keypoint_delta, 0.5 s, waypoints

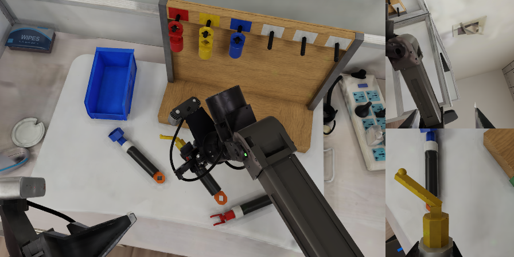R -7 665 244, -52 83 20, 70 28 66, 26. L -74 370 53, 86 -7 50, 5 -98 -22, 50. Camera 817, 0 91 41, 100 0 0

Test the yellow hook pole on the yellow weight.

R517448475475467521438461484 L500500500500495499499504501
